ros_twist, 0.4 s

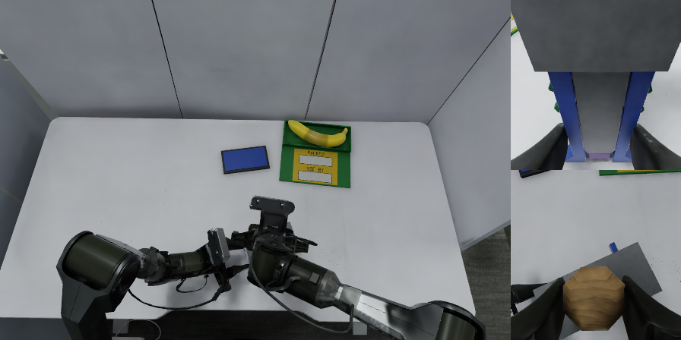R 258 -11 199, 51 -5 -86, -10 -99 -1, 38. L 241 42 59, 26 -83 -49, -95 -30 0, 46. Camera 17 27 952, 46 0 -89, 3 -100 2

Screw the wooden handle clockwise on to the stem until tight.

right_twist: {linear: {x: 0.001, y: 0.000, z: 0.001}, angular: {x: 0.01, y: 0.01, z: 0.00}}
right_gripper: {position: 0.060}
left_twist: {linear: {x: 0.000, y: 0.000, z: 0.000}, angular: {x: 0.00, y: 0.00, z: 0.00}}
left_gripper: {position: 0.000}
